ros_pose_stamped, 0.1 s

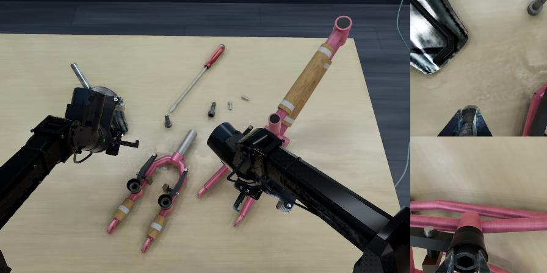R 307 -130 106, 25 -24 -94, -79 51 -34, 20. L 404 217 111, 45 -9 -89, -20 -98 -1, 12. Camera -11 -6 849, 50 0 -86, 0 -100 0
right_pose: {position: {x: 0.3066, y: -0.1299, z: 0.1064}, orientation: {x: -0.466, y: 0.868, z: -0.165, w: 0.054}}
right_gripper: {position: 0.0204}
left_pose: {position: {x: 0.4043, y: 0.2168, z: 0.1112}, orientation: {x: 0.967, y: -0.101, z: 0.233, w: 0.020}}
left_gripper: {position: 0.0117}

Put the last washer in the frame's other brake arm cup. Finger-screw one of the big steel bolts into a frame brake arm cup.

right_pose: {position: {x: 0.3067, y: -0.1282, z: 0.1066}, orientation: {x: -0.463, y: 0.870, z: -0.162, w: 0.056}}
right_gripper: {position: 0.0345}
left_gripper: {position: 0.0000}
